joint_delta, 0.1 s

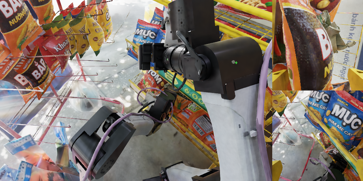R joints 8 70 115 -81 8 11, 253 -141 989, 81 -4 -58, -9 -99 -7, 94. L joints -54 106 55 22 -11 -96, 321 -237 655, 66 -58 -47, 35 -31 88, 74. Camera -81 12 1272, 62 -14 -77, -21 -98 1

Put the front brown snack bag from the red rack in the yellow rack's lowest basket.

L481384424462482492499
